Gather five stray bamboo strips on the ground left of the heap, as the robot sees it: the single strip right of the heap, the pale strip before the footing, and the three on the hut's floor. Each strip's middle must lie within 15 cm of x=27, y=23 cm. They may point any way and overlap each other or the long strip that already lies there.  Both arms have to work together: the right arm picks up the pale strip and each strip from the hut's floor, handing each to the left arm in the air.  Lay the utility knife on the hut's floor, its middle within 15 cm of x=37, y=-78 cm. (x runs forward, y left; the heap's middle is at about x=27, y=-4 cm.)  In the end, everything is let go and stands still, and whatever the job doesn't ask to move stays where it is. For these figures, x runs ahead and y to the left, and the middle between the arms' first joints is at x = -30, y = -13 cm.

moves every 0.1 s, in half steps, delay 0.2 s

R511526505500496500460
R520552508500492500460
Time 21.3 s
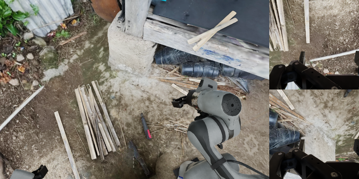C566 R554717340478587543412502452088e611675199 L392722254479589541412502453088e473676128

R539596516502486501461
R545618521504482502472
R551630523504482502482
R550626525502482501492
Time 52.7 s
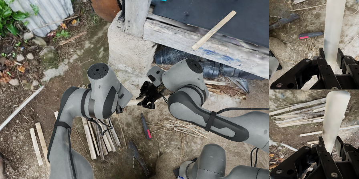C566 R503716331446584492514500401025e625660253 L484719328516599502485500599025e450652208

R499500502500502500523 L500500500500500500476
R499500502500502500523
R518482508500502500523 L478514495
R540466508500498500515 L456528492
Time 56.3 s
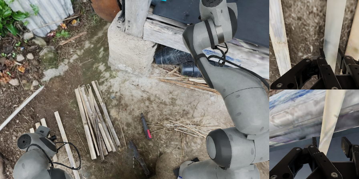C566 R594686416538585538429500570048e582650273 L365816297493599513412500453025e425669233

L497500503
L498500504
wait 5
R501504498 L500500500500500500514
R501510498 L500498500500500500511
R501512498 L500498500500500500511
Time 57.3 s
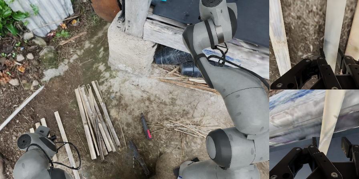C566 R594686416538585538429500570048e582650273 L365816297493599514412500453025e424669234

R501514498502502501500 L500496500
R502512496 L500494500
R499512497 L500494500
R501510498 L501488498
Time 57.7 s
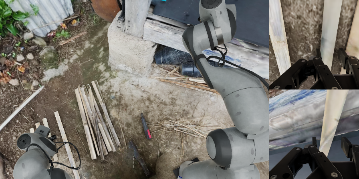C566 R594689416537585537429500571048e582650273 L365816298493599514412500453036e424669233

R501512498 L501486498
R501512498 L502484496
R501510498 L502484496
R501506498 L502484496
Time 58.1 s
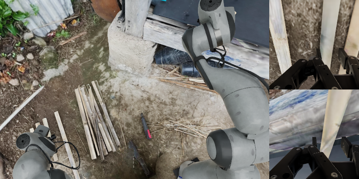C566 R594691416537585537430500571048e582650272 L364814298493599514412500453036e425668233

R501504498 L503484497
R501506498 L503492497
R501508498 L502498496
R501512498
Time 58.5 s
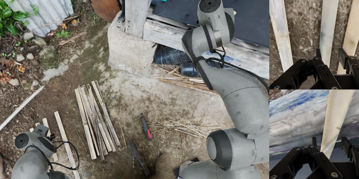C566 R594693416537585537429500571048e582650272 L365811298493599514412500453036e426667231

R500500500 L500500500
hold
hold
hold
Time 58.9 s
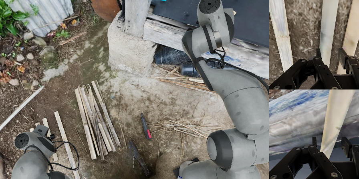C566 R594692416538585538429500571048e582650272 L365811298493599514412500453036e426667231

hold
R500500500500500500460 L502476501500500500525
R500500500500500500460 L506452502500500500525
R500500500500500500460 L527414507501512498521
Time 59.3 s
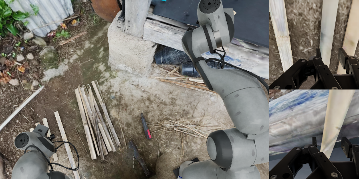C566 R594692416538585538430500571047e582650272 L365811298493599514412500453038e427666230

R500502500500500500465 L546396508501524498513
R498476499500500500474 L563396515500534500500
R498448499500500500475 L569406516500538500500
R470424474500480500475 L574414520500538500500
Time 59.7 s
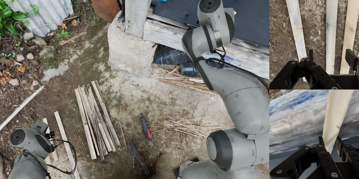C566 R594692416538585538430500571026e582650271 L371794301495599515406501465060e431658220

R442426448500462500490 L572410519500538500500
R416460420502448501490 L572408519500540500500
R412488414502438501490 L573408522500540500500
R408508418502434501490 L572410524500538500500
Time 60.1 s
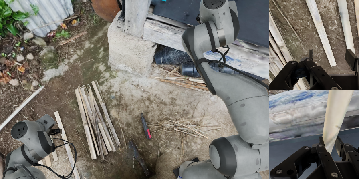C566 R585679409530585544417500556026e584649264 L386775305499599516400500493060e435652205

R410502419502434501490 L572410524498538499500
R409496417502434501490 L571410521498540499500
R409498417501434503490 L570408520500540500500
R412506416502434501490 L571408521501540498500
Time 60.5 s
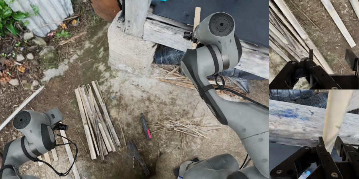C566 R565679392506585553401500512026e592649244 L401756310503599515402500522060e438649195

R411512417502434501490e548520453 L573408522501540498500
R411522417502436501490e548520464 L572410524499540497500
R415528419501436503490 L574410524500538500500
R417538418502434501490 L572408524500538500500
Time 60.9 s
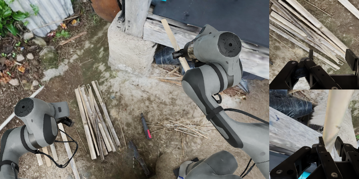C566 R546681374481585550407500464026e603653233 L416737315508599514413500549060e440649191

R421544419501434503490 L572408524501540498500
R424554423501434503490 L577414523499540497500
R425558425501434503490 L580418527498540499500
R430564430502436501490 L595434527498540499500
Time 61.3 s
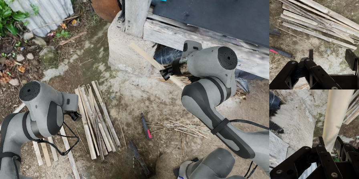C566 R528690357460585534435500424026e613657232 L431718319511599511431499572060e442649193

R432568430502436501490 L605448524499540497500
R432570430501434503490 L612476523499540497500
R433570431501434503490 L615492520501540498500
R448554448501450503490 L618506519500540500500
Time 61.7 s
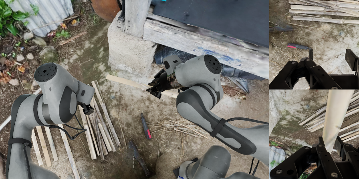C566 R513705341448585511478500402026e621659240 L451705324514599507455500589060e444650200

R461540464500464500490 L617510516501540498500
R484514487502482501490 L600538514499530497500
R496500498 L586564512499520497500
R502492505 L548564509501510498500
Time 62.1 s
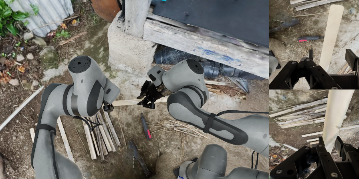C566 R503716331447585493512500401026e623658249 L474707327515599502481500598060e448652207

R502496501 L524542506
R502496501 L502510501
R502496501
L505498498
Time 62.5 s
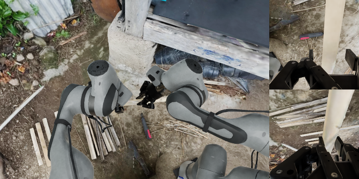C566 R503716331447584493513500401026e623658250 L483718329515599501487501599060e451653210

L503498499
L503500499
hold
hold
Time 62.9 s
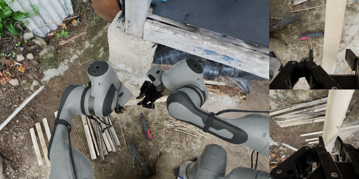C566 R503715331447584493513500401026e623658250 L483718328516599501488501599060e451653210

hold
hold
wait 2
L501500498502502501460
L502498496502502501460
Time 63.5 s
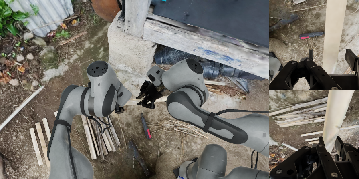C566 R503715331447584493513500401026e623658250 L483718328516599501488501599060e450653209

L500500496502502501460
L498500499499500502460
L499502502499500502461
L499500502499500502470
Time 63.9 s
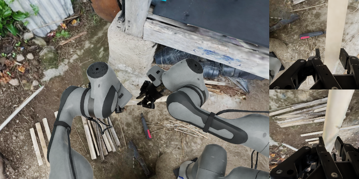C566 R503715331447584493513500401026e623658250 L484718328516599502489500599035e450652209

L498500499499500502475
L499500497499500502475
L499502497499500502475
hold
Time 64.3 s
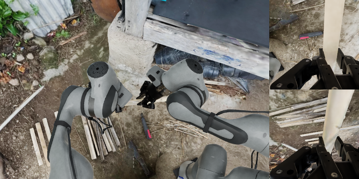C566 R503715331447585493513500401026e623658250 L483718328516599502489499599026e450652209

hold
hold
R499500502500500500533
R499500502500500500533
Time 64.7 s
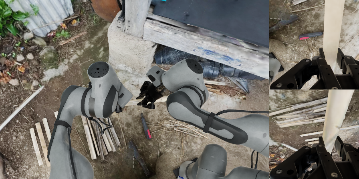C566 R503715331447585493513500401026e623658250 L483718328515599502489499599026e450652209

R518490503500500500533 L476514494
R538480503500500500524 L455528494
R572480504498506499514 L420552484501480498490
R594488504497512497505 L404568475503458497490
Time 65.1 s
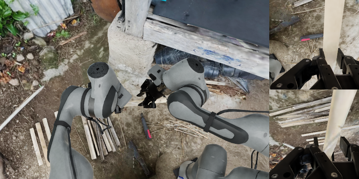C566 R505714332447584494512501401049e624659249 L481720327515599501489501599026e450652208

R596526503493526491500 L398576468503450497490
R584554500492538488500 L401576467503450499490
R562584496493542486500 L404572471503452499490
R549592492495542487500 L401574472504452500490
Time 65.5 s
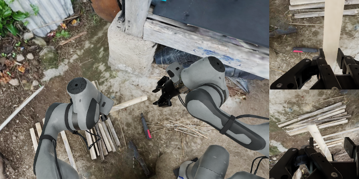C566 R523714334449586499497497400058e629664239 L460734322514599505461501592026e446650200

R525598487493542486500 L398574468504450502490
R507602483493542486500 L398574468502450501490
R488604478495542487500 L399572471502450501490
R481604479495542487500 L399572471502450501490
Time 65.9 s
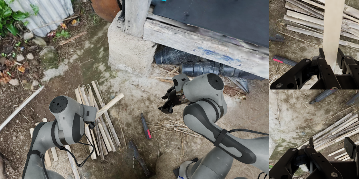C566 R532733333458590509465493407058e625665228 L439750315511599510430501571026e443649195

R477602477495542487500 L399574473502450501490
R476600479492544488500 L399576473502450501490
R476600479492544488500 L396576474502450501490
R476600479493542486500 L399574473504452502490
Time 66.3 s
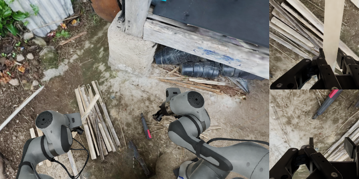C566 R528754329470594515437493423058e615659228 L418766308507599513409501541026e440649196

R476600479493542486500 L400576476502452501490
R476600479492544488500 L402580474502450501490
R480600481492544488500 L407588479502450501490
R481602483493542486500 L413592479502450501490
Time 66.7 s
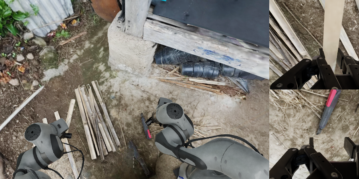C566 R523774325484597517415495447058e598652237 L397782301502599515400501505026e437651204

R485602489496526490500 L431606484502450501490
R488604493500510496500 L439614490501450503490
R497584497 L467592501503464503490
R499562497 L484562506502476501490
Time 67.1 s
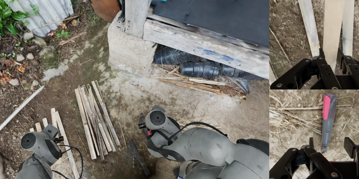C566 R520795322495599515405500469058e578648254 L381802295496599514405501468026e432658219

R499526502 L497526507503488499490
R500508500 L494516504
R500500496 L494514504
R502500494 L496510505
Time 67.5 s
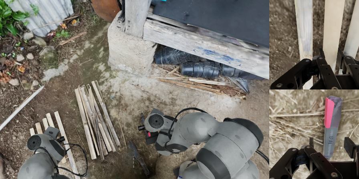C566 R519805322495599516405500470058e570651270 L379815295494599513411500454026e429665229

R504502495 L497502503
R503502497 L495500502
L495500502
L495500502
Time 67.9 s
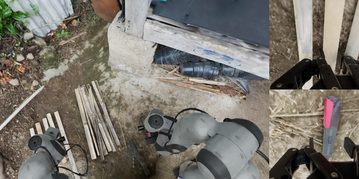C566 R519805322495599516405500470058e570651269 L378816296494599513411500454026e428666231

L495500502
hold
hold
hold
hold
